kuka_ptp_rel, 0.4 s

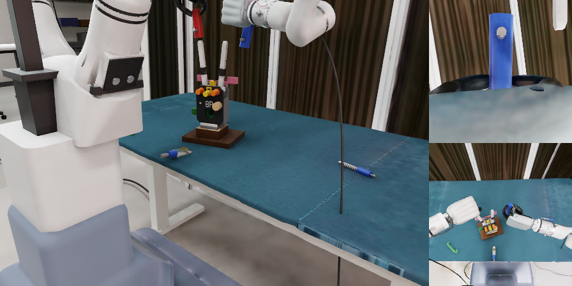R joints 62 -59 1 -85 -110 76 -61, 467 -75 372, 89 26 -38, -23 96 14, 23, tips -9 99 119, -26 118 148, -24 69 86, -40 74 73, -55 78 62. L joints -86 -22 3 -111 95 36 8, 441 106 395, 50 6 -86, 29 -95 11, 23, tips -13 96 119, 3 119 149, 10 72 83, 28 75 80, 45 79 71. Camera -314 -648 377, 70 63 -35, 67 -74 0

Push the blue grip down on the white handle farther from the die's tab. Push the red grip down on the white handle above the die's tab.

R: PTP_REL {A1 2.26, A2 -0.80, A3 1.03, A4 2.91, A5 -0.50, A6 -0.15, A7 -0.46}
R: GRIP(0.0)
L: PTP_REL {A1 -0.07, A2 0.14, A3 -0.01, A4 -0.13, A5 -0.05, A6 -0.08, A7 -0.02}
L: GRIP(0.0)
